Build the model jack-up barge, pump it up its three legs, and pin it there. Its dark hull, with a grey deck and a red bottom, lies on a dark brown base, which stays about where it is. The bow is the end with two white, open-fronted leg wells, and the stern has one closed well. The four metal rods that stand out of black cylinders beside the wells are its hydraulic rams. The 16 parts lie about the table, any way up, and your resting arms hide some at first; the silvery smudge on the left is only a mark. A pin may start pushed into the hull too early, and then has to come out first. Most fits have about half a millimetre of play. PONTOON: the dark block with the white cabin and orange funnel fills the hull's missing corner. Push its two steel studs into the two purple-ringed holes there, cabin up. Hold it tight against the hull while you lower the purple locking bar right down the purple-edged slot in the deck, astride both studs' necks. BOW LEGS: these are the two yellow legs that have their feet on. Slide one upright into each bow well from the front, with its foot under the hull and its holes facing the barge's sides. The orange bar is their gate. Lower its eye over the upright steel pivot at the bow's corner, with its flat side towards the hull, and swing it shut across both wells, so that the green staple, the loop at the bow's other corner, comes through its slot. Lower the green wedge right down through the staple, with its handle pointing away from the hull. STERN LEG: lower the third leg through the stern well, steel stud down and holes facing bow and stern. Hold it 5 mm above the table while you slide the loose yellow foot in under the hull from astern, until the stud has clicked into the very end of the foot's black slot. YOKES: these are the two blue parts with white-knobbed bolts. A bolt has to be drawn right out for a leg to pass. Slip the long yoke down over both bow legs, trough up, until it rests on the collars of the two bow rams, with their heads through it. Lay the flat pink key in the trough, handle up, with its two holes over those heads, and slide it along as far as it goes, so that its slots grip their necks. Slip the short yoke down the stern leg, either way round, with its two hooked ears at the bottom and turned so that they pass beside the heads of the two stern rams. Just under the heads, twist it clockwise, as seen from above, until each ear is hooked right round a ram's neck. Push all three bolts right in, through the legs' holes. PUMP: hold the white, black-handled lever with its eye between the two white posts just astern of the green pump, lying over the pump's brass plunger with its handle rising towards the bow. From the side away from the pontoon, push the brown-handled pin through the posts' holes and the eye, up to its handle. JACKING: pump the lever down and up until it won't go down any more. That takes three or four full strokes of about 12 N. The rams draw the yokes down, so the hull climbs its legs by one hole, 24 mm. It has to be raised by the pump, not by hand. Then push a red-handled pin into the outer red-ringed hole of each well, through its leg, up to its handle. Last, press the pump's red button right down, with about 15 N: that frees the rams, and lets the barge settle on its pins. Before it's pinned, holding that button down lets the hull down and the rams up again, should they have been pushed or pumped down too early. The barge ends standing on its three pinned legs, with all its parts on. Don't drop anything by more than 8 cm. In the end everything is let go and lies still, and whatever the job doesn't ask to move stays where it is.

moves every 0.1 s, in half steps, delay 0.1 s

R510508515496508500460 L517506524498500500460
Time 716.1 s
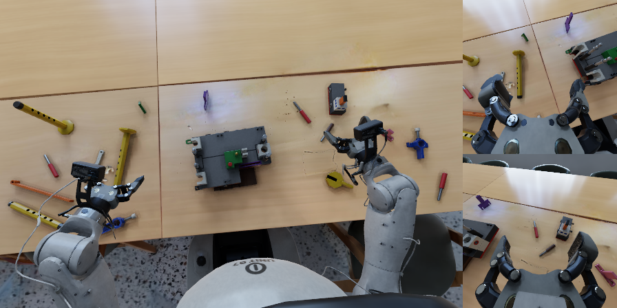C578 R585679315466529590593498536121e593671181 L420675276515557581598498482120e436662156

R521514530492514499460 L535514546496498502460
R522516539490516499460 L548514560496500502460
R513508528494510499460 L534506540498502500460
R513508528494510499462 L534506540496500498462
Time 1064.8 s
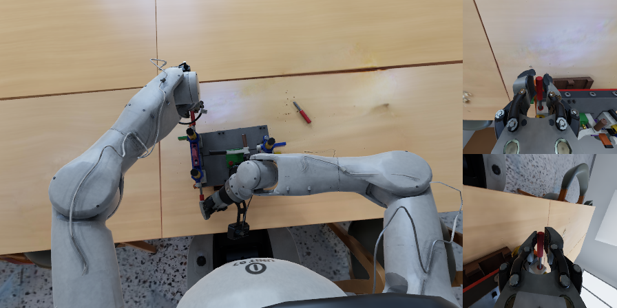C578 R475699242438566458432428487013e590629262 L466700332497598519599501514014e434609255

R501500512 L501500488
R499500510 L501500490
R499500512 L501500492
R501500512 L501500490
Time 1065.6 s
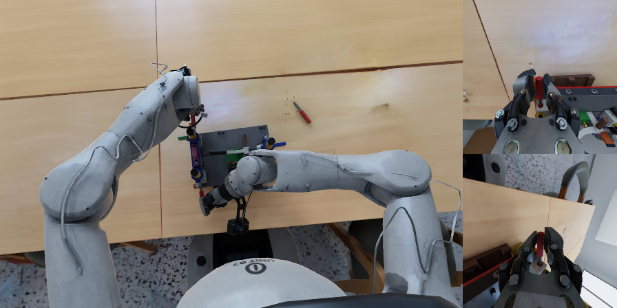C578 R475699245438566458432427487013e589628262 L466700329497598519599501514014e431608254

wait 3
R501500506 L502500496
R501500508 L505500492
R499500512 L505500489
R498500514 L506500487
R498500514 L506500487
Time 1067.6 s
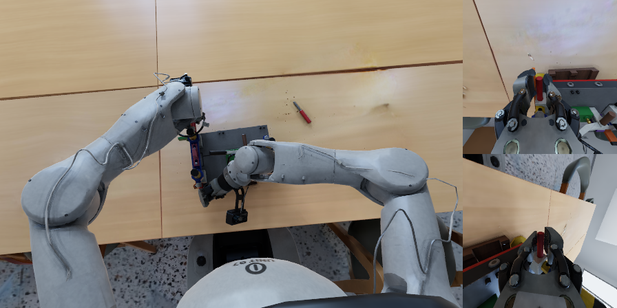C578 R474699252438566458432428487013e586627263 L467700322496598519599501514014e425608252

R499500512500502500490 L507502495
R498500514 L507504495
R498500514 L507504495e506492503
R500500514 L507504495e506490503
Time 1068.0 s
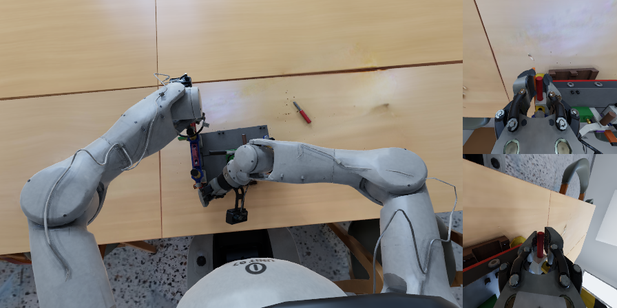C578 R474699252438566457432428487013e586627263 L467700322496598520599501515014e425607252

R500500514 L505502494
R498500514 L507502493
R498500514 L507504493
R498500514 L507504493
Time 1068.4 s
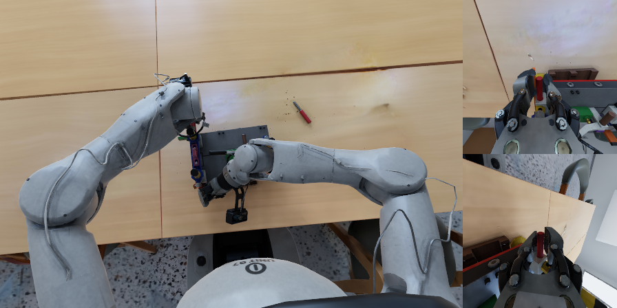C578 R474699252438565456432428487013e586627263 L467700322496598520599501515014e425606252

R501500512 L507504493
R501500512 L507504493
R501500512 L507504493
R501500512 L505504494
R499500508502504500515 L504502496496502500516
R500500504502502500515 L502500498498502500516
R532468500500504500513 L496464514500502500513
R567438491498504500500 L488428531
R565430511494516503515 L480440532511510495473
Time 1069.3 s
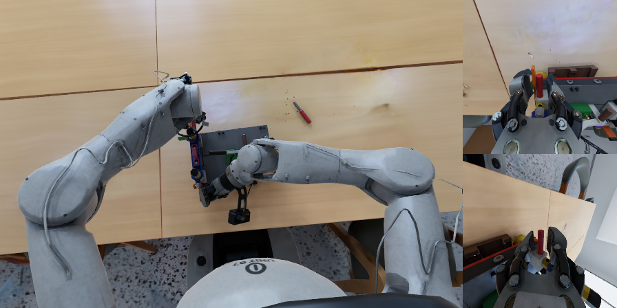C578 R478695252438566458432428488027e590626262 L467696322497598517599501513028e424604252

R549440526488526503515 L478474516519520492473
R536458522488522503509 L482496500515518492484
R534458524490522503500 L484500496513518491500
R537454528488526503500 L478502496515522490500
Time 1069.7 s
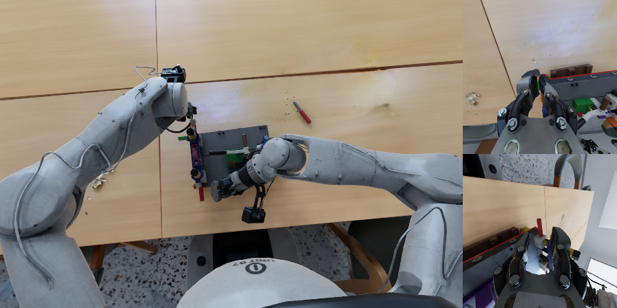C578 R488684256431562463433426504041e605621258 L463690325504596528600495502000e417601248

R533458526490522501500 L476504495513518491500
R533458526490522501500 L479506494513518491500
R537452528488526503500e551498461 L481506490515522492500
R535460528490524503500e544500465 L479508490513516493500
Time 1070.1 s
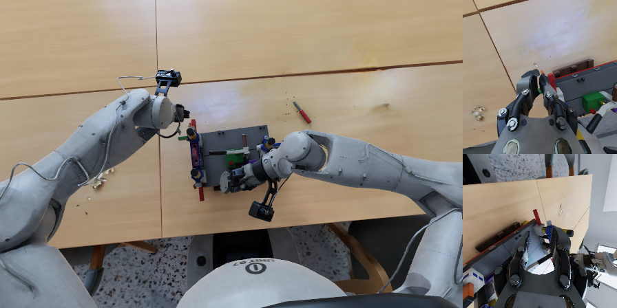C578 R495675262424558470435427521041e615619253 L459691325515592536598489486000e408601242

R536462524488524503500 L481508486513518493500
R541460527486526502500 L482508480517522492500
R535466526490522503500 L480508482513516493500
R537470528488524501500 L486512466513518493500
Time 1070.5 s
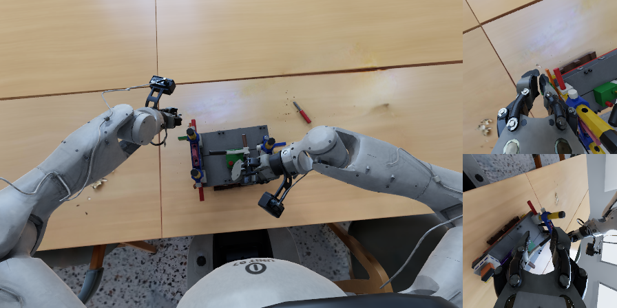C578 R502667268419555479442428539041e624618245 L455692322525587543595486472000e400602235

R547468533486528500500 L489510454519524492500
R537476528490520501500 L489514456511518495500
R535482526490524503500 L491514451513520493500e467514450
R541484533486532502500 L496510443521526492500e463516437
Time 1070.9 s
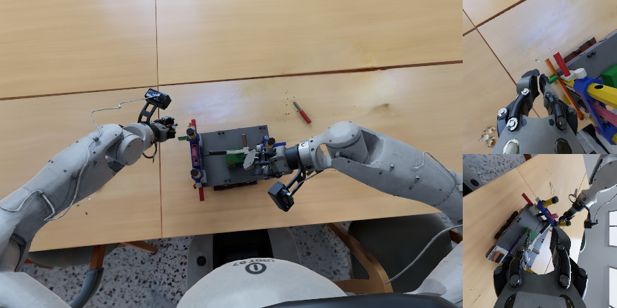C578 R509661274416552489451432554041e630616239 L453693315536580548589486457000e393603226

R550488536482536502500 L490518426519526490500
R548492536482534502500 L496516427519528490500
R550496538482534502500 L498524427519528492500
R552500538482536502500 L504530426519530492500
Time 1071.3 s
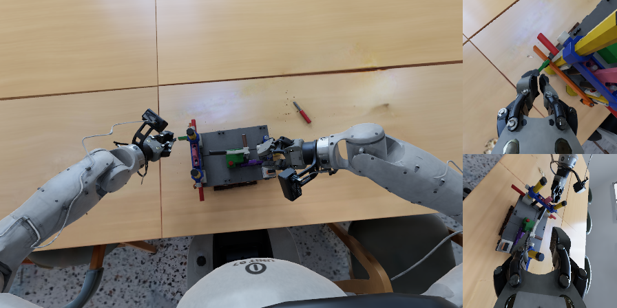C578 R519658282414550504467439572041e635614231 L452695302550569552578490438000e386605215

R549502534484532502500 L518538432517526492500
R543502529486528502500 L523542436515522492500
R534502524488522503500 L526538447511518493500
R534504522488522501500 L538540466504512496500
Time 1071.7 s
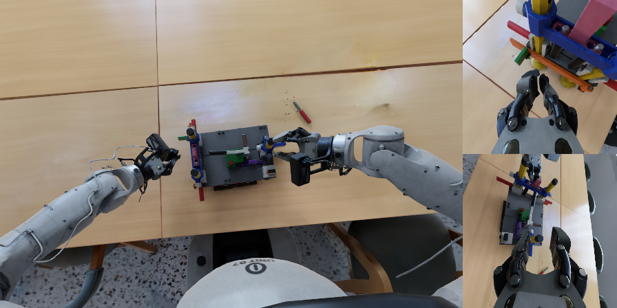C578 R528658289415550517486447584041e639613224 L456701290563559550565496424000e385608210

R537504526488526501500 L556542484504508498500e516538522
R536502524488524501500 L560538489502506498500e517540524
R539502529486526502500 L533522492
R546502535484532502500 L512506497
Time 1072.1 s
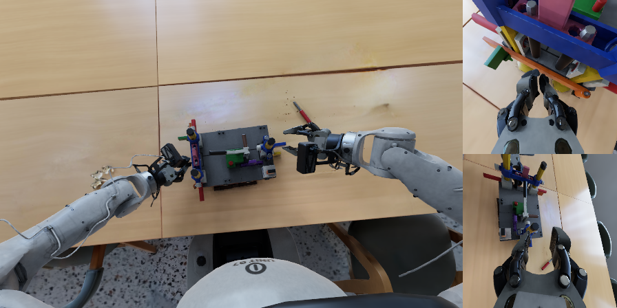C578 R535658294418551527501455589041e640612221 L465709286566557548561496421000e387614213

R552508540482536502500
R550510538484536502500
R548518538484536502500
R547526533482534502500
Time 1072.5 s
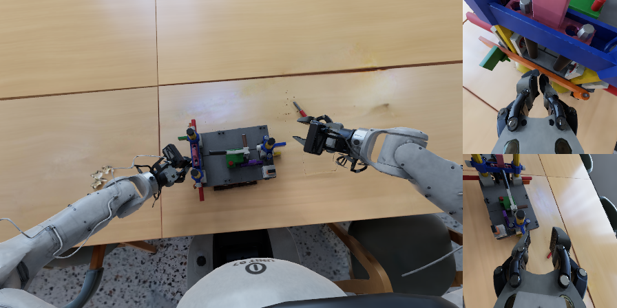C578 R544660303426553541525466591041e641611218 L465709286566557548561496421000e387614213

R547540531482530502500
R549550532484526502500
R545552531486524500500
R537558526488522501500
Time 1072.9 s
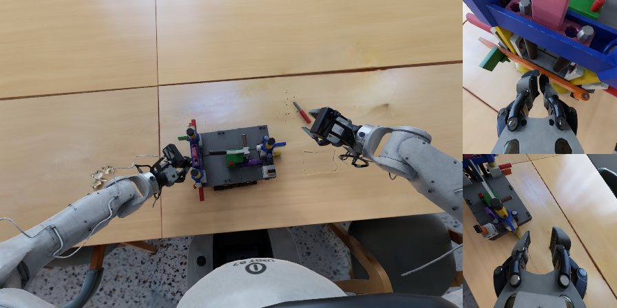C578 R554666310435557550545476586041e641611217 L465709286567557548561496421000e387614214

R534564524486522500500e495522508
R534568522486524502500e493526509
R521544512490516503500
R521548508490514501500
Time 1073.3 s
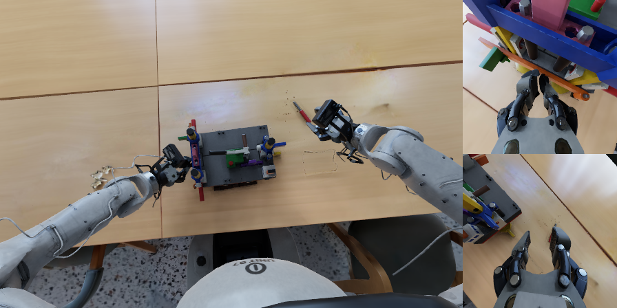C578 R560677316442561555558483580041e640615219 L465709286567557548561496420000e387614214

R528554519490518501500
R534568522486522500500
R521548512490514501500
R521548512492514501500
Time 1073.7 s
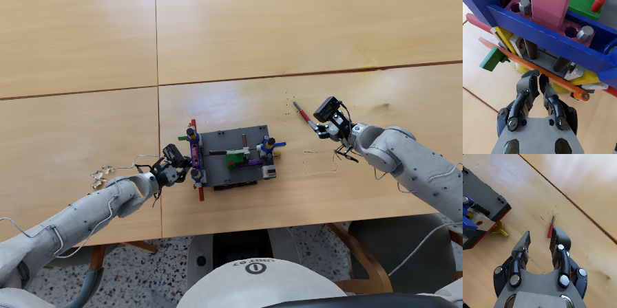C578 R566686320449564558568488573041e639617222 L465709286567557548561496420000e387614214

R528558519490520503500
R530566517486522502500
R521548510490514501500
R517540510492510499500
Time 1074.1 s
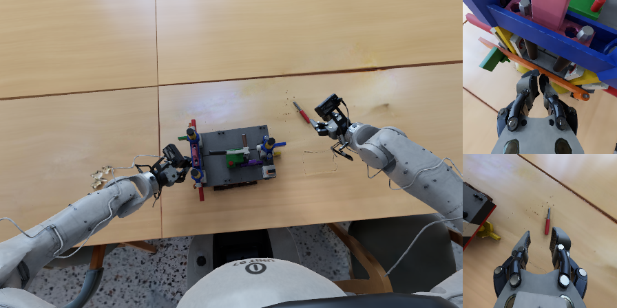C578 R571696325455567560576494564041e637620225 L465709286567557548561496420000e387614214

R519538510492512501500
R517538508492512501500
R514532504494510499500
R510526503496506500500
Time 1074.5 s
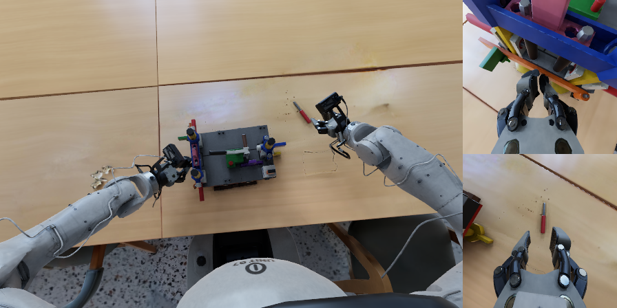C578 R574702327460569560581497558041e635623228 L465709286567557548561496420000e387614214

R508522501496504502500
R506518501496504502500
R504516498496504500500
R506516499496504500500
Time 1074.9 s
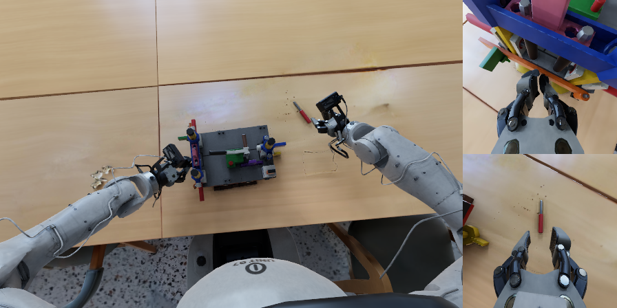C578 R576705329462570560583498555041e634624229 L465709286567557548561496420000e387614214

R506518499
R506518499496504500500
R502514496
R500508496e498510496
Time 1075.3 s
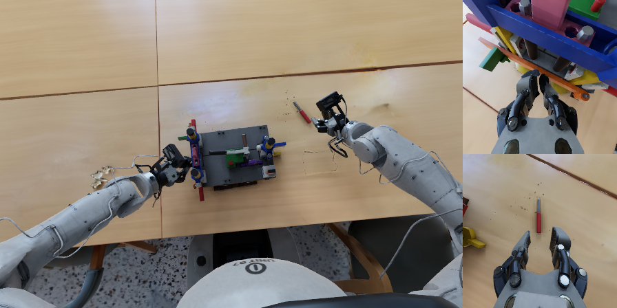C578 R577707329463571560584499554041e633625229 L465709286567557548561496420000e387614214

R500506496e501510494
R500506496
R500506496
R500506496
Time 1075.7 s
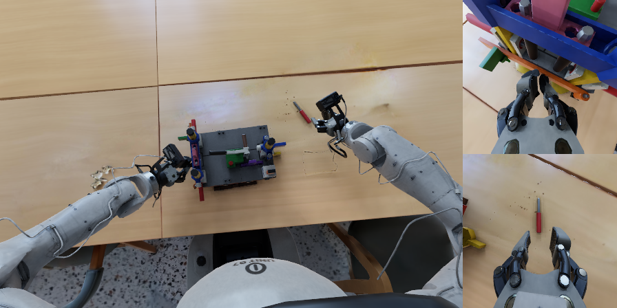C578 R577707329463571560585499553041e633626229 L465709286567557548561496420000e387614214

R500504496
R500504496
R500504496
R500504496
R500504496
R500502496
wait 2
R496524502
R492544503
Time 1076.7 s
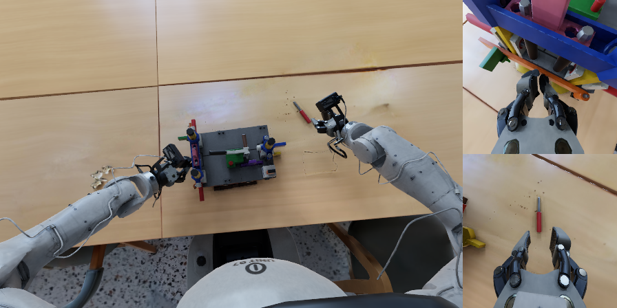C578 R577708329463571560585499553041e633626229 L465709286567557548561496420000e387614214

R490544501498498500500
R492538501
R495530506
R496528504
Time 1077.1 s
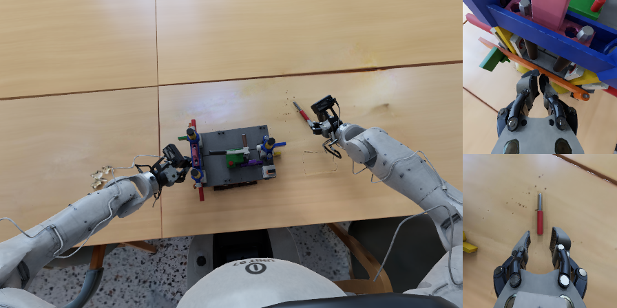C578 R575716330463571559584499554041e630630232 L465709286567557548561496420000e387614214

R496522504498500500500
R496518504
R498516502
R498518502
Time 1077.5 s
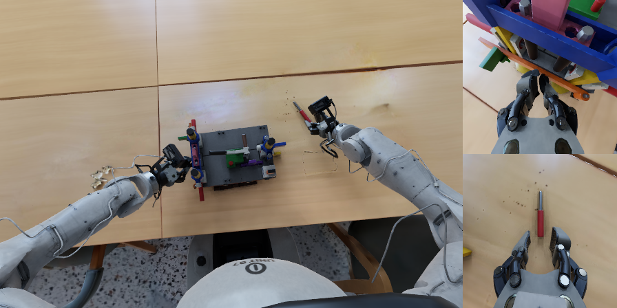C578 R574719331463572559584500554041e628632233 L465709286567557548561496420000e387614214

R498518504
R498516504
R500510502500500500460
R500504498500500500460
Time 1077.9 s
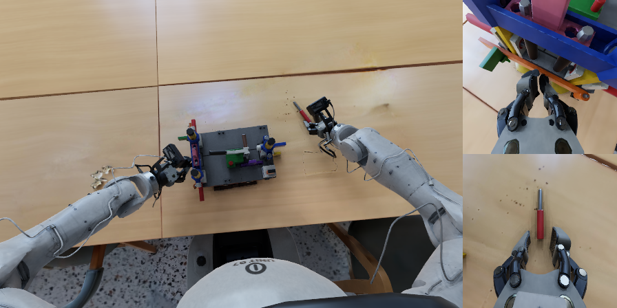C578 R574722332463572559584500554035e627633234 L465709286567557548561496420000e387614214

R498502498500500500472
R498502500500500500487
R500502500500500500487
R500502500500500500487
R500502500
R500502500
R500502498
R500500498
R498470486500486500490
R495440473500474502490
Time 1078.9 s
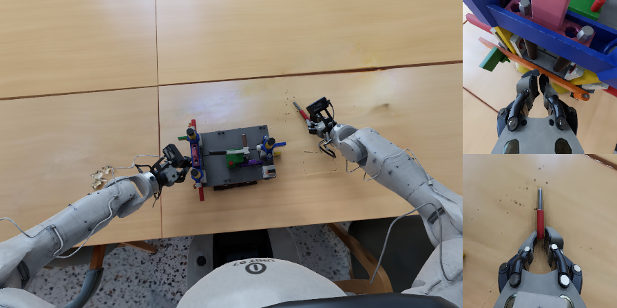C578 R573722331462572558583500556014e627633234 L465709286567557548561496420000e387614214

R497438472502472502490
R497456472504470502490
R494470465502470502490
R498472466502470500490
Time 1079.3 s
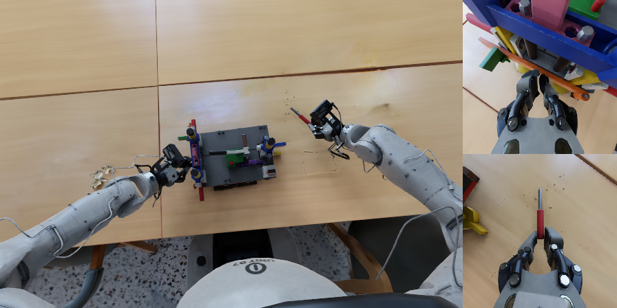C578 R572713323449571548569501572014e632627230 L465709286567557548561496420000e387614214

R494470465504468502490
R494470465504470502490
R494472465502470502490
R492470467502470502490
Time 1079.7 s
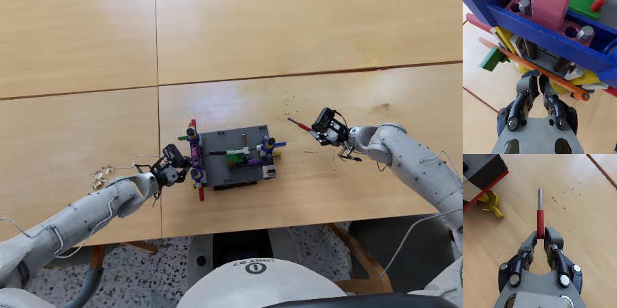C578 R570708315438570535550501586014e634624228 L465709286567557548561496420000e387614214

R493474473502470502490
R493476475502470502490
R490478479502472502490
R488480481504470502490
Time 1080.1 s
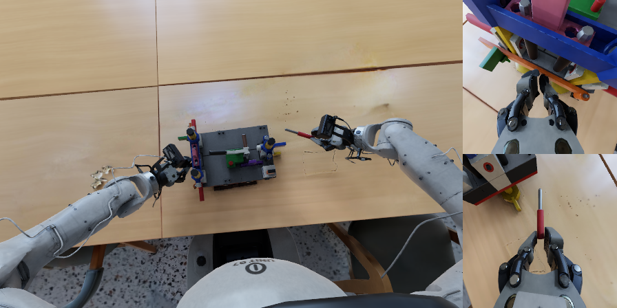C578 R569704307431569520529502596014e635623228 L465709286567557548561496420000e387614214

R488480483504470502490
R488478483502470502490
R484478484502470502490
R483480486504472502490
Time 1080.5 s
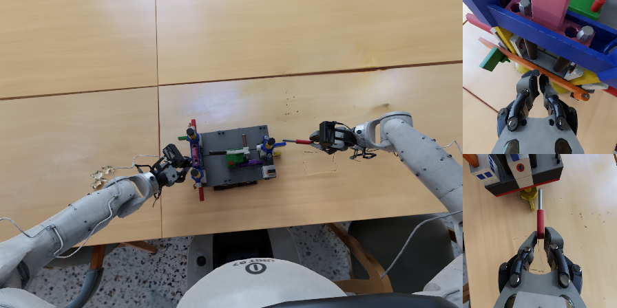C578 R566701302427568504507501600014e633622231 L465709286567557548561496420000e387614214

R493486493502482500490
R492492501502490498490
R486496500502492500490
R482496498500492502490
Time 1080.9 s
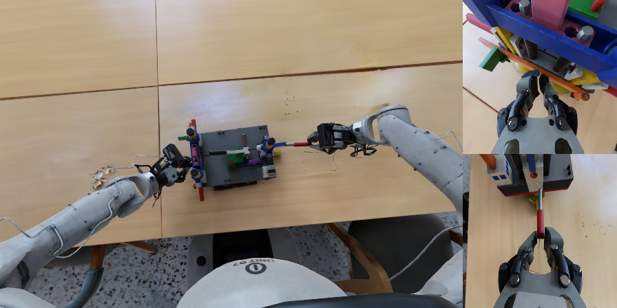C578 R563699300426567496495500600014e631617236 L465709286567557548561496420000e387614214

R486496498500492500490
R486496498502492500490
R486496498502494500490
R486498498502494500490
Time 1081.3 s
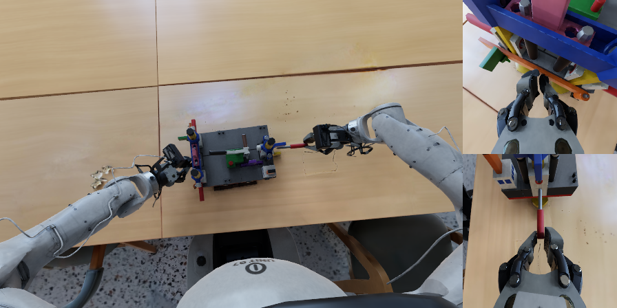C578 R560699299426567492489500599014e629616239 L465709286567557548561496420000e387614214

R492498501e492484513
R494496501e495484511
R502496504
R500494504
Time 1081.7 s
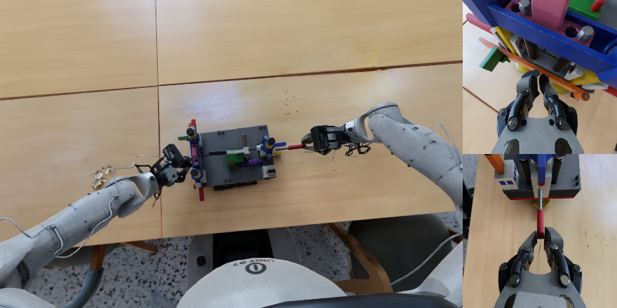C578 R559699298426567491487500599014e628615241 L465709286567557548561496420000e387614214

R498496502
R498496504
R498496502
R498496502
R500496502
R500498502
R500498502
R498498502
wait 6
R498498502 L502500500
R496496502 L504500500
R494496501 L506500501
R492496501e492482513 L506500501
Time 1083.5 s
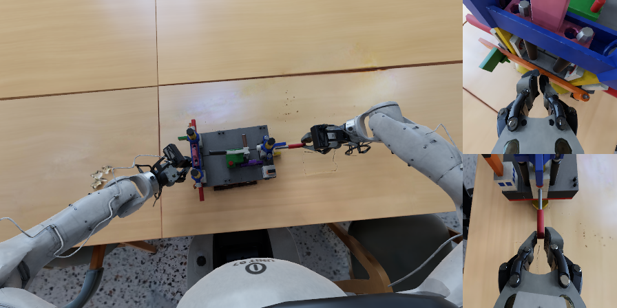C578 R559698299426567491487499599014e628614241 L466709286567557548560497420000e387614214

R492498501e490478515 L504500500
R496496500500498498490
R496498500
R498498500
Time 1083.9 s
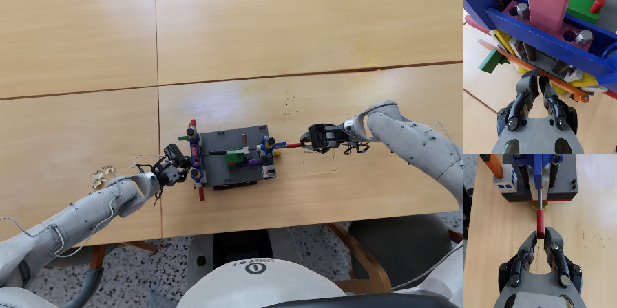C578 R558698299427567491487499599014e627611243 L466709286567557548560497420000e388615214

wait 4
R498500500
R498502498498498498490
R496502498
hold
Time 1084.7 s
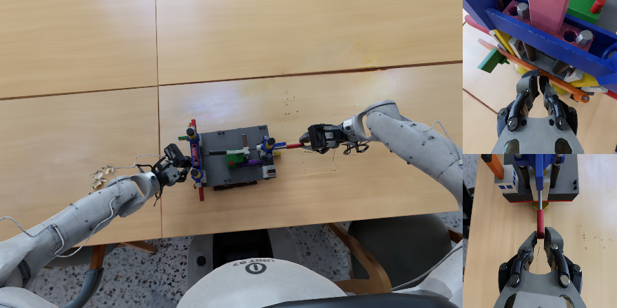C578 R557698299427568490486500599013e627611243 L466709286567557548561496420000e388615214

Re493482509
Re493482509
hold
hold
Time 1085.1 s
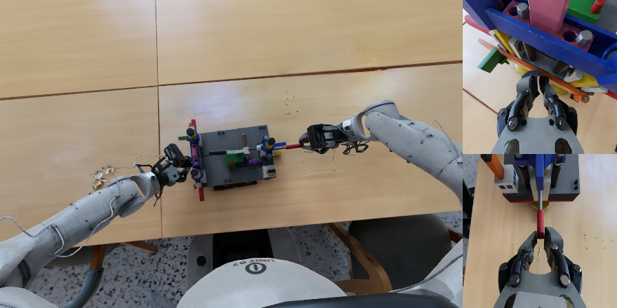C578 R557698299427568490486500599013e626609245 L466709286567557548561496420000e388615214

hold
hold
R498498502502500498490
hold
R494498499
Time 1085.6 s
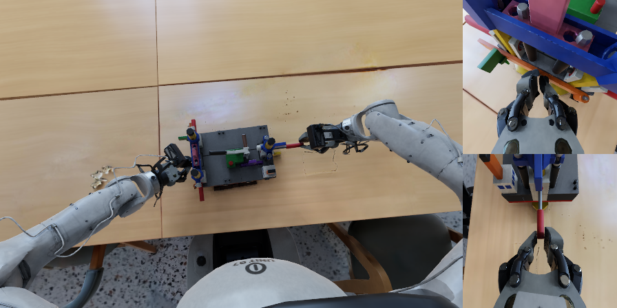C578 R557698299428569490486499599013e626609245 L466709286567557548561496420000e388615214

R494500499e493484509
R494502499e491480511
R494500497
R492500497
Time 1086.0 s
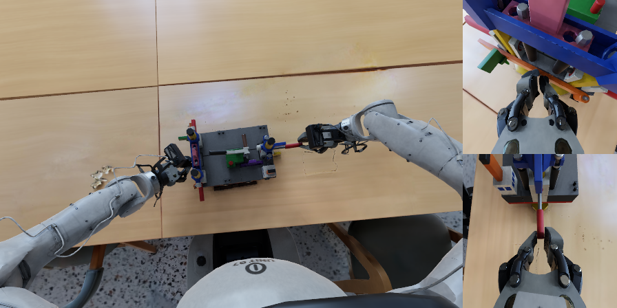C578 R556698299428569490486499599013e625607246 L466709286567557548561496420000e388615214

R492500497
R492502497
R492502497e489482511
R490500497e486478515
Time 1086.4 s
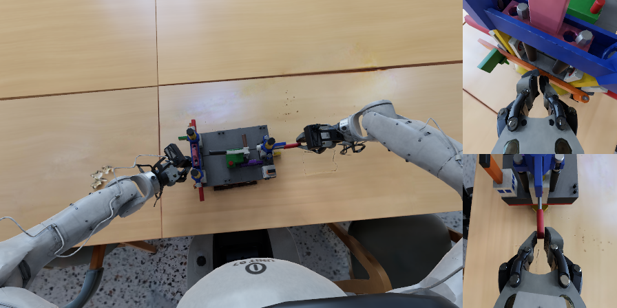C578 R554698299428568491486499599013e624606247 L466709286567557548561496420000e388615214

R490500497
R488500497
R486502496
R492502499
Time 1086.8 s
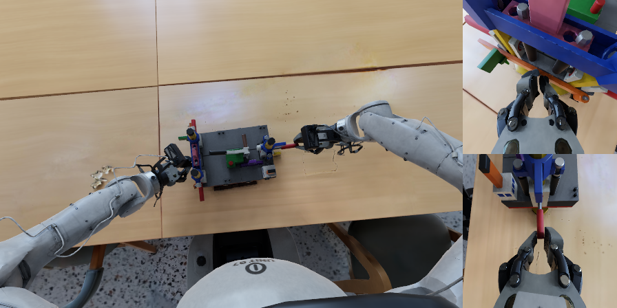C578 R552698299428569490486499599013e622603249 L466709286567557548561496420000e388615214

Re495492506
Re496492504
hold
hold
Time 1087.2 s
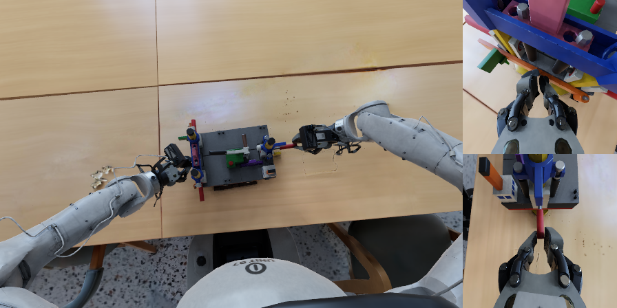C578 R551698298428568490486499599013e621603249 L466709286567557548561496420000e388615214

hold
R498500498
R494500497 L502500500
R490500499
R486500498 L504500500
